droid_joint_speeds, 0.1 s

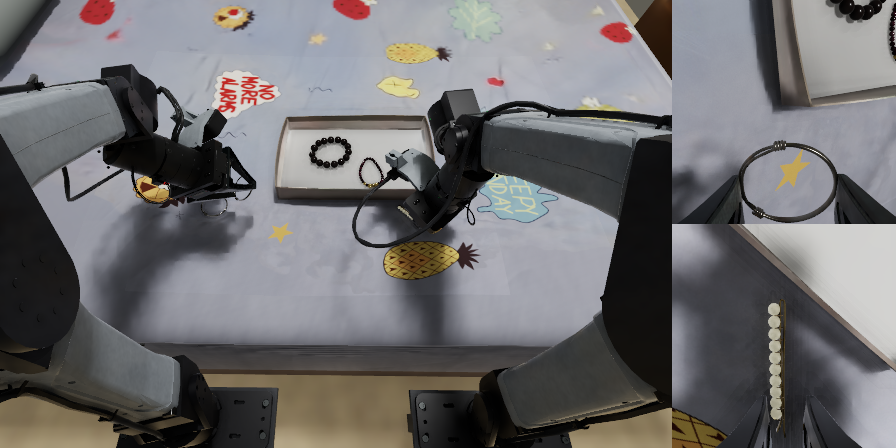R joints 9 96 57 -41 -5 -33, 309 -137 39, 15 11 -98, 67 -75 2, 20. L joints 12 96 64 -49 36 10, 333 175 97, 25 -54 -80, -7 -84 54, 46. Camera -3 10 564, 50 1 -87, 1 -100 0

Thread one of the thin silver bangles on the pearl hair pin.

[0.02, 0.04, 0.01, -0.01, 0.00, 0.01, 0.79, 0.00, 0.00, 0.00, 0.00, 0.00, 0.00, 0.58]
